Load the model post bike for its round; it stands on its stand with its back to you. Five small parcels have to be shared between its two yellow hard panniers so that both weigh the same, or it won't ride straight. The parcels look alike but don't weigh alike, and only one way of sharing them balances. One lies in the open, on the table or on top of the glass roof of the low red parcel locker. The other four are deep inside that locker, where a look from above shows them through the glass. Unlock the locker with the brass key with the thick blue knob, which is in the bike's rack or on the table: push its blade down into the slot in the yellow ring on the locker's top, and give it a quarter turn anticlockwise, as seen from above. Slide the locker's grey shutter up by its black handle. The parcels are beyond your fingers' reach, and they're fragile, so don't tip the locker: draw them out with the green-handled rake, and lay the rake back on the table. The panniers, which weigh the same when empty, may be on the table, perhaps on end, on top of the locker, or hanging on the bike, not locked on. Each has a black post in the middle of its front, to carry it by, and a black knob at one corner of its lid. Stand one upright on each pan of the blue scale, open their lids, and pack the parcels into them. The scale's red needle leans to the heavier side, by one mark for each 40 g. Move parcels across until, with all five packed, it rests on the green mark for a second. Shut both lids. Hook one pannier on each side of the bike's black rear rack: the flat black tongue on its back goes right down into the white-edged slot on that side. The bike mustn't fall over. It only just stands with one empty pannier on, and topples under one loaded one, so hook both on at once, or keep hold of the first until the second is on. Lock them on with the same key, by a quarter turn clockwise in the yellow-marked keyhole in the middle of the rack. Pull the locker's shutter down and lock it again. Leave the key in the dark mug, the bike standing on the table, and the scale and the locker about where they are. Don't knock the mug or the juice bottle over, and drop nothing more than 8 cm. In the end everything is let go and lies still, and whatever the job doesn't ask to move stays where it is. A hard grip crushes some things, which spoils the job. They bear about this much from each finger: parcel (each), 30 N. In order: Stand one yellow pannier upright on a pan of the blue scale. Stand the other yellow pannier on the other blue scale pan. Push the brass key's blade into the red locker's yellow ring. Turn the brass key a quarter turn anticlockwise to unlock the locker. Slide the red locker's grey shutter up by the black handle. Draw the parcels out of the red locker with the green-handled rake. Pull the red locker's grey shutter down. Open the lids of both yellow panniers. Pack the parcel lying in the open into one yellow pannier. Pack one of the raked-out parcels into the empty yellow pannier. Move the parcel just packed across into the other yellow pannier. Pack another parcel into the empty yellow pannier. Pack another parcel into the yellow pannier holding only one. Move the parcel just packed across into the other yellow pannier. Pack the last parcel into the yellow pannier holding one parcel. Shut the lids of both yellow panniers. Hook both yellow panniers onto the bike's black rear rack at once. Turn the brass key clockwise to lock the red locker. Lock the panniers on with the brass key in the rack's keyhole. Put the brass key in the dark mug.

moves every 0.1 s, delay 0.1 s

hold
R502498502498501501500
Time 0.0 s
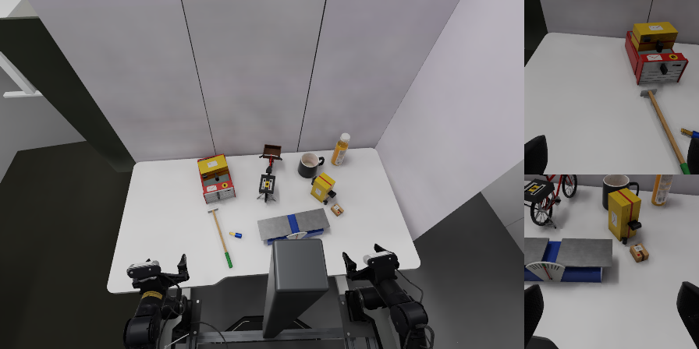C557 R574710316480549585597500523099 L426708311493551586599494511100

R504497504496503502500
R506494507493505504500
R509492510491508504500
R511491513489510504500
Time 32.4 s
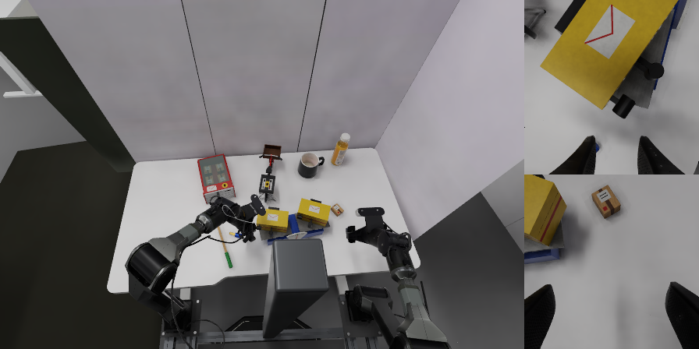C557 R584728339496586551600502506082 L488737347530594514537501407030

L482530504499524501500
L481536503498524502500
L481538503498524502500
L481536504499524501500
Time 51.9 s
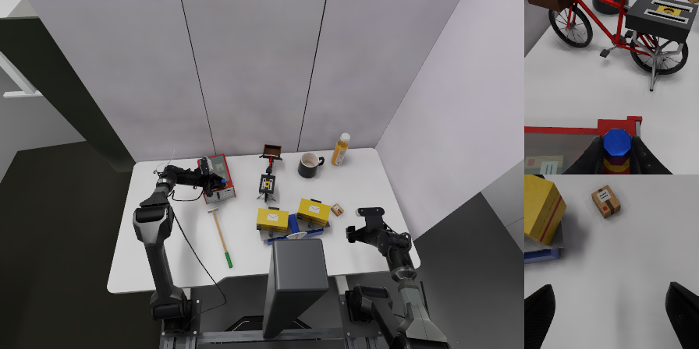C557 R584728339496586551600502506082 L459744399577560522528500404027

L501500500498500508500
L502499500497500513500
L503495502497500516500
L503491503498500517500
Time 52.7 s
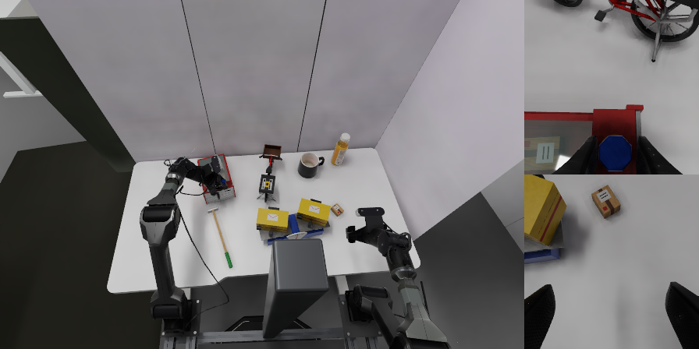C557 R584728339496586551600502506082 L460747399557581515527499404027

L501489501
L501489501
L502489501
L502488501502501500473
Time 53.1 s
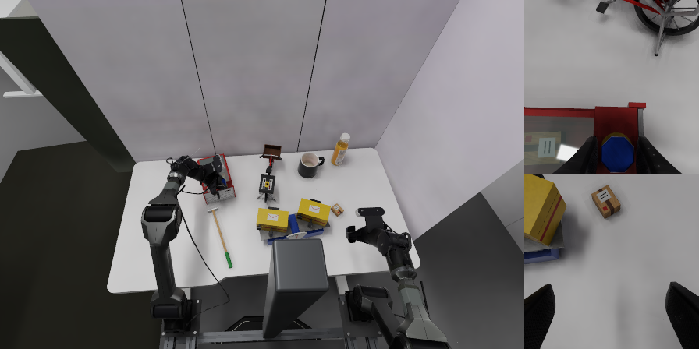C557 R584728339496586551600502506082 L460747399555582515528499404027

L502490501501501500473
L502493501501501500484
L501497500500500500484
L501498500501500500484
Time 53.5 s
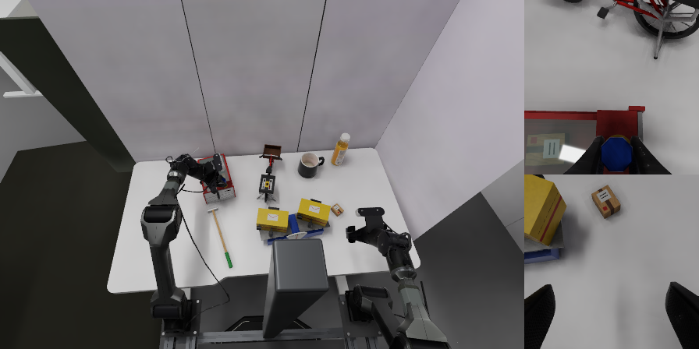C557 R584728339496586551600502506082 L460745400554582515527500404017

L500499501501494499490
L500500501500489499490
L500501501500483499490
L500504502499478499490
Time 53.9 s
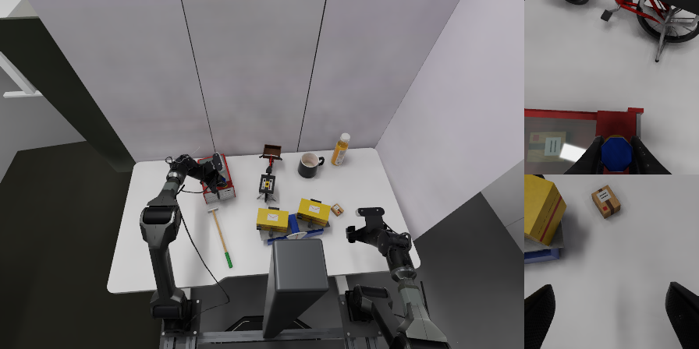C557 R584728339496586551600502506082 L460744399553582520534500406017

L500504502500476499490
L499504503500475499490
L499504502500476499490
L499504502500476499490
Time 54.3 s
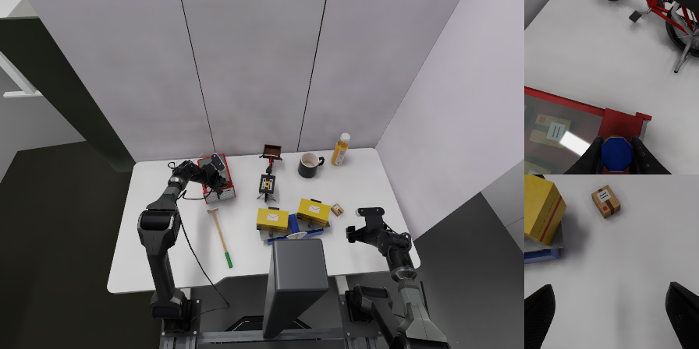C557 R584728339496586551600502506082 L460744400546582533557500418017

L499504502499476499490
L498504501499476499490
L498504501499476499490
L498504501500476500490
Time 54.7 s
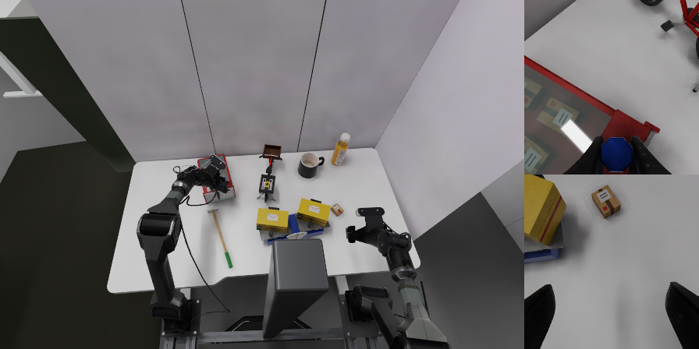C557 R584728339496586551600502506082 L460744400537582543576499435017

L498504501500476500490
L498504501501476500490
L498504502501476500490
L498504502501476499490
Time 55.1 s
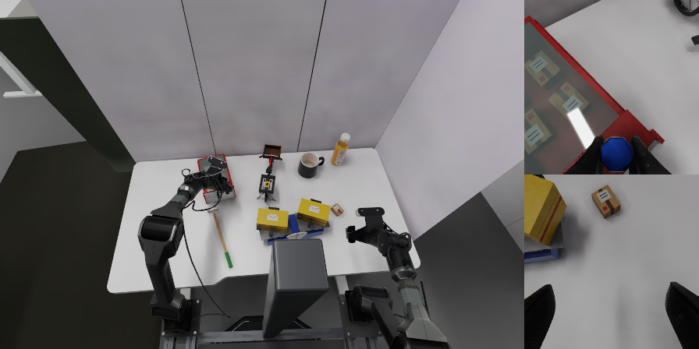C557 R584728339496586551600502506082 L460744400524583551590500457017

L498504502501477499490
L498504501501477499490
L498504501501477500490
L498504501501477500490
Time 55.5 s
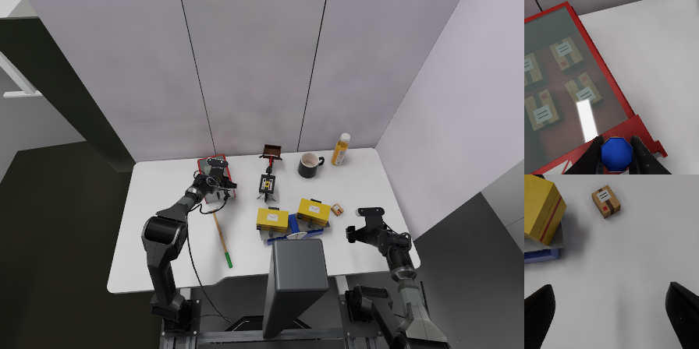C557 R584728339496586551600502506082 L460743400510583556598500483017

L497505500500477500490
L497505501500477500490
L497506502499478500490
L497507501499478500490
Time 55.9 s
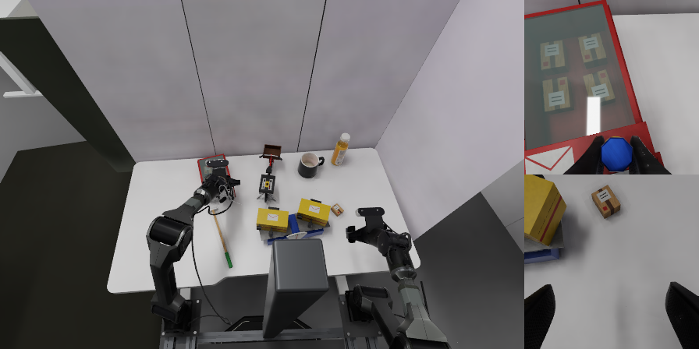C557 R584728339496586551600502506082 L459742400495582557600500509017

L497508501499481500490
L497508500499483501490
L497508501499486501490
L497508501499487501490
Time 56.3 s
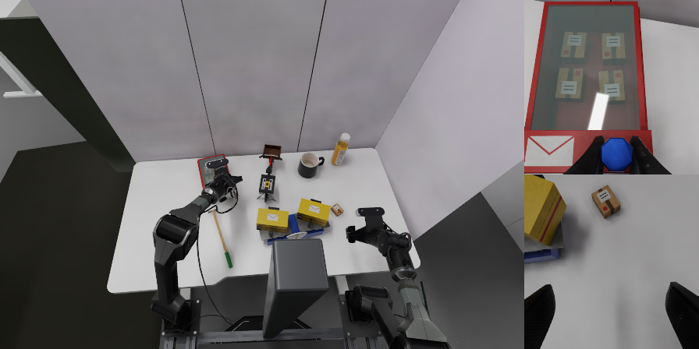C557 R584728339496586551600502506082 L459742400484582555596499529017

L497508501499488501490
L497508500499489502490
L497508500499492502490
L497508500498493502490
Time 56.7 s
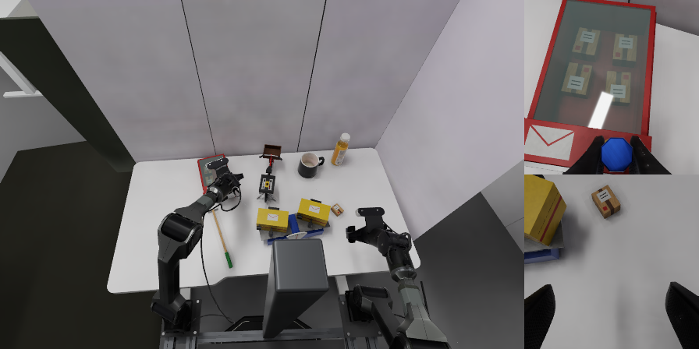C557 R584728339496586551600502506082 L459742400478582553591498541017

L497507501498495502490
L498507501499495502490
L498508500499495501490
L499508500499495501490
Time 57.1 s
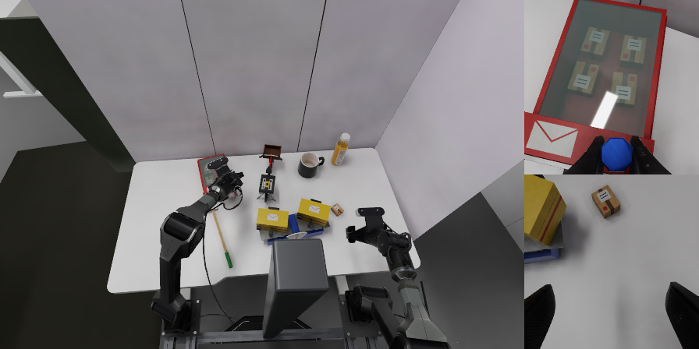C557 R584728339496586551600502506082 L459742400475582552589498546017

L498508501499495502490
L498508501499495502490
L498508500498497502490
L498508500
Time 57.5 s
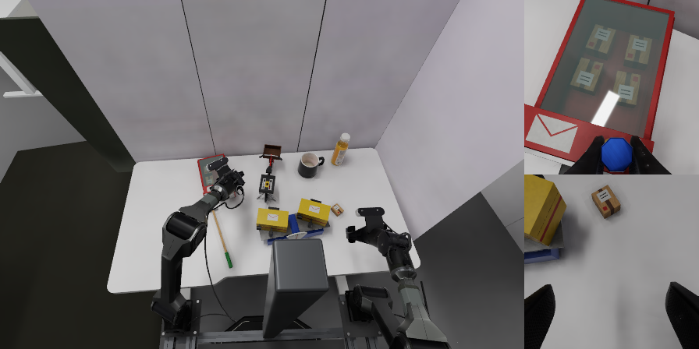C557 R584728339496586551600502506082 L459742400472582550586498551017

L498507501
L498508501
L498508500
L498507500
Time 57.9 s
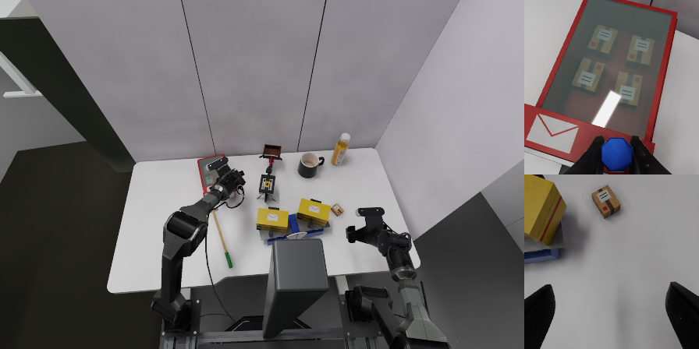C557 R584728339496586551600502506082 L459743400471582550586499552017

L499505500
L499505500
L498505500
L499505499
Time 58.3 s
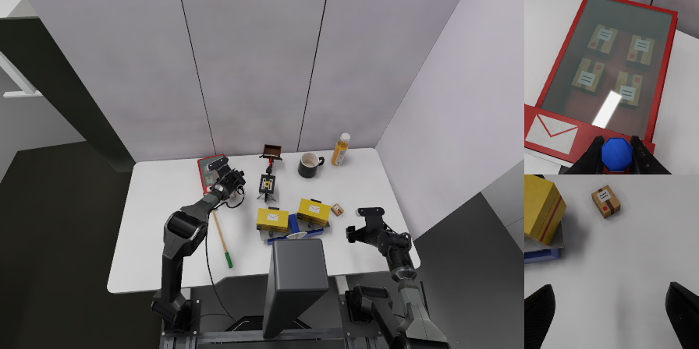C557 R584728339496586551600502506082 L459743401471582550586499551017

L499504499
L499504499
L499504499
L500496500
L500488500500501500490
L500488500500507500490
L500489500501513499490
L501489500501518499490
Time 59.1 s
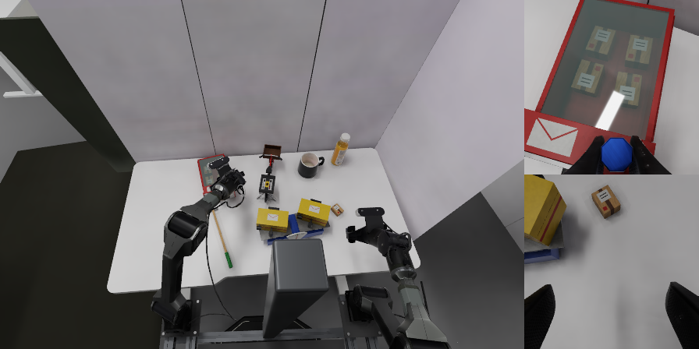C557 R584728339496586551600502506082 L459743400472582549589503545017

L502488501502521498490
L502487502503522497490
L502487502503522497490
L503486502504522497490
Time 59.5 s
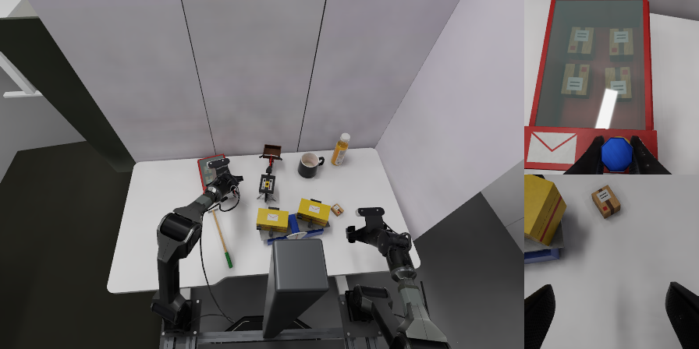C557 R584728339496586551600502506082 L459744400485583553597503523017

L503486502504522498490
L503486502504523498490
L503486502503523498490
L502486502503522497490
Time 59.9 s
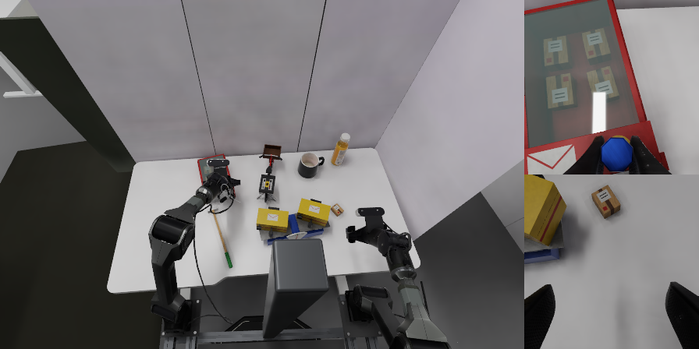C557 R584728339496586551600502506082 L459744400499584555600503497017

L503486502504522497490
L503486501504522497490
L503487501504522498490
L503487501504522498490
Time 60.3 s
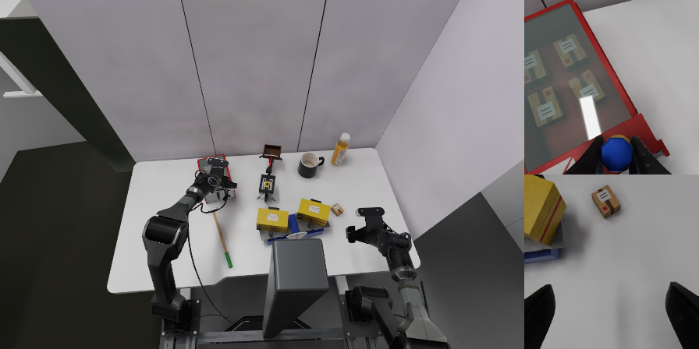C557 R584728339496586551600502506082 L459744400515584552596501472017

L503487501504522498490
L503487500503522499490
L502487500503522499490
L502486502503522499490
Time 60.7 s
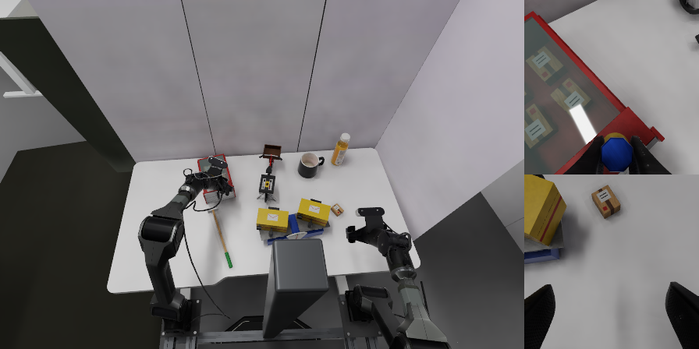C557 R584728339496586551600502506082 L460744399528584547586500449017

L503487502502522498490
L504487501502522498490
L504487501502522498490
L504487500502522498490
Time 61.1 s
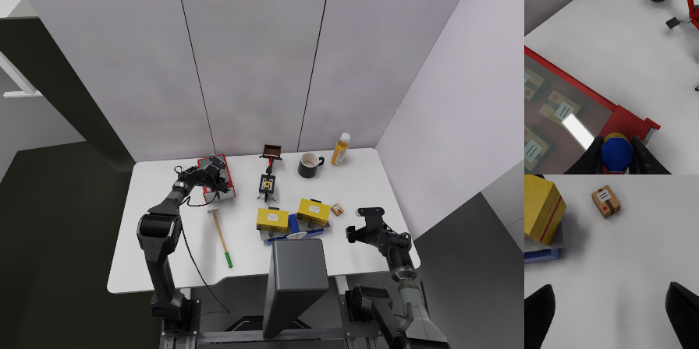C557 R584728339496586551600502506082 L460744399539584538570500429017

L503486501503522498490
L502485501503522498490
L503486501503523498490
L503486500502522499490
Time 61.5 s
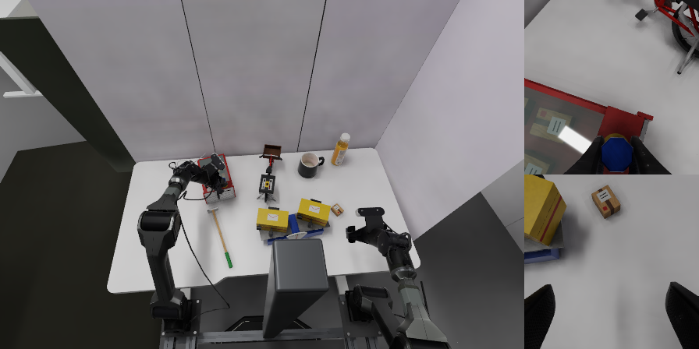C557 R584728339496586551600502506082 L460744399548583527550499414017

L503485500502522499490
L502485500502518498490
L501486500502515499490
L501487500502509499490
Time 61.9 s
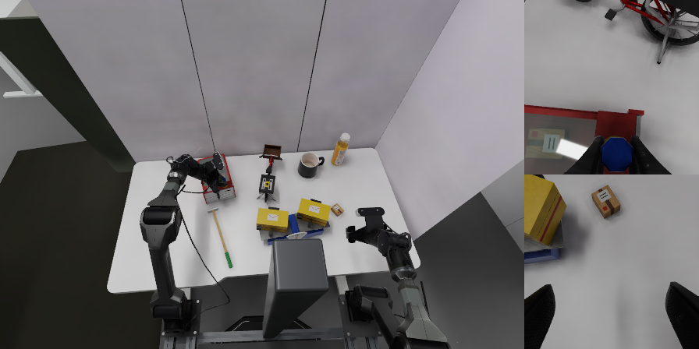C557 R584728339496586551600502506082 L460743399554583516531498405017

L501487500502505499490
L501487501503502499490
L501487501
L501487501
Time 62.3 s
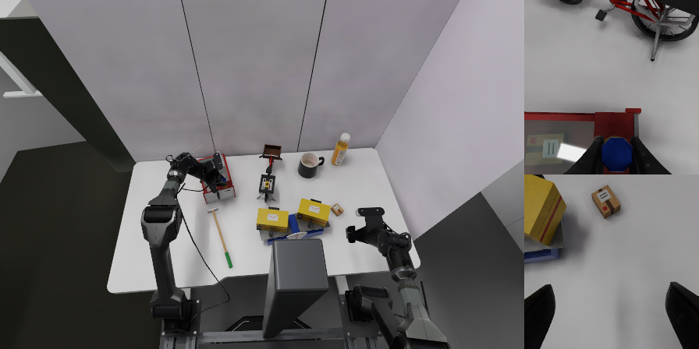C557 R584728339496586551600502506082 L460743399554583514527499404017

L501487501
L501487501
L501488501
L501490501
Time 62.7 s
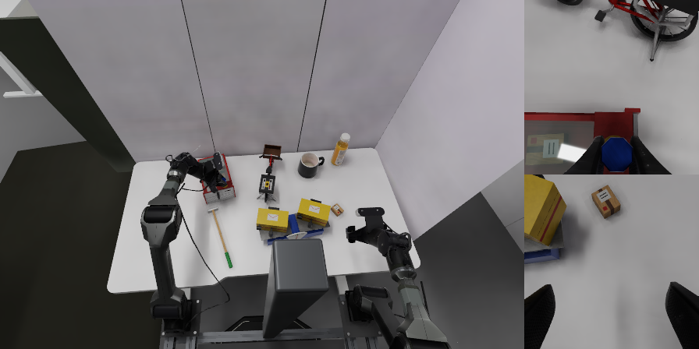C557 R584728339496586551600502506082 L460742399554583514526499404017

L501493501
L500496502
L500498501
hold
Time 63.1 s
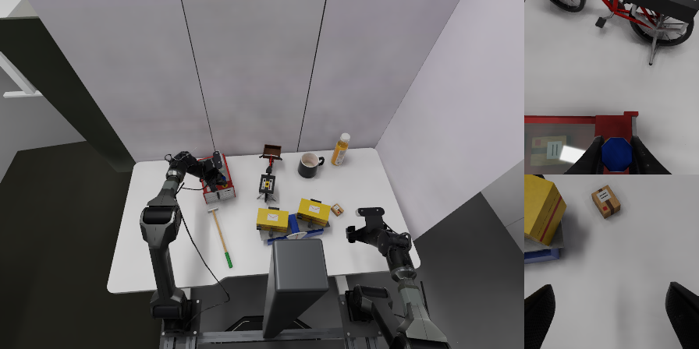C557 R584728339496586551600502506082 L461740399555582515526500404017

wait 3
L499503500499499501490
L499505500
L499504500
L499504500
L499507500
L499510500
L499511500
L499514499
L499516499
L499516499
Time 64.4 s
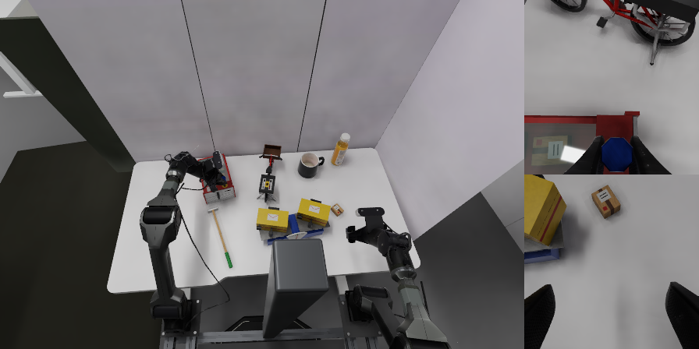C557 R584728339496586551600502506082 L460741399555582516527501404017

L500517499
L500519498
L500519498
L500519498
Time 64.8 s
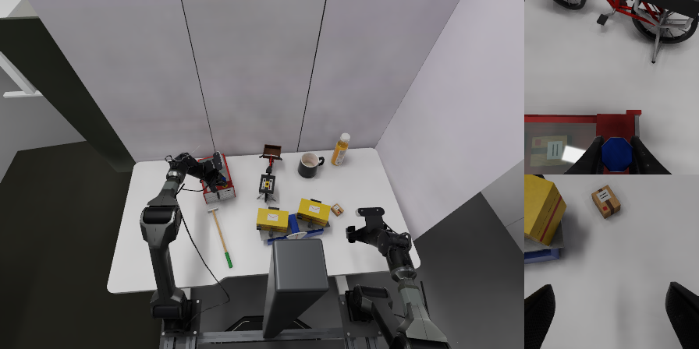C557 R584728339496586551600502506082 L460743399555582516527501404017

L500519498
L500518498
L500517498
L500515498
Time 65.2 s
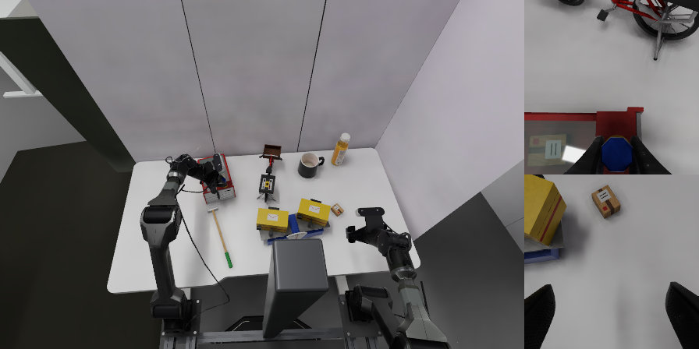C557 R584728339496586551600502506082 L460745399554582516527501404017

L500513498
L500512498
L501511498
L500510498
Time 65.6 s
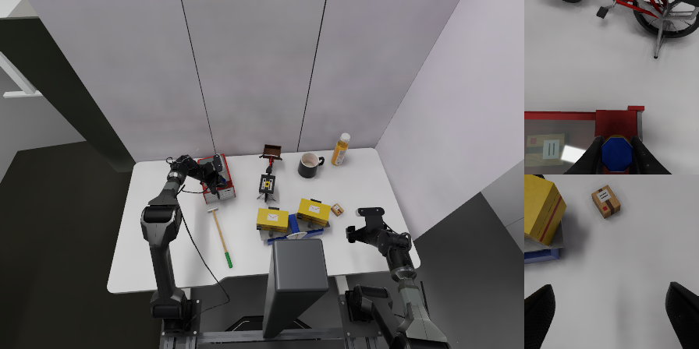C557 R584728339496586551600502506082 L460746399554582516527500404017

L500506498
L500506498
L500505499
L500500500500500500490
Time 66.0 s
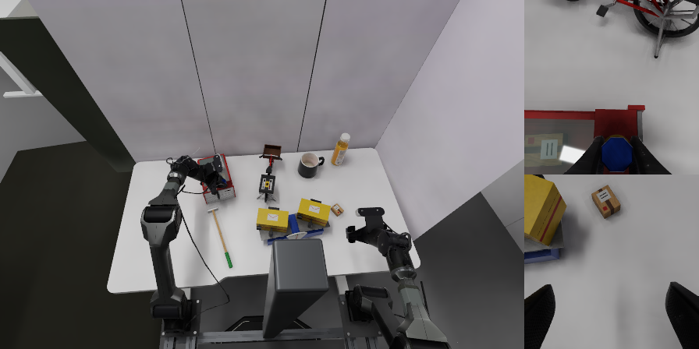C557 R584728339496586551600502506082 L460746399555582516527500404017

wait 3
L500501500500495500490
L500501501500490500490
L500501501500485500490
L500501501500482500490
L500501501500481500490
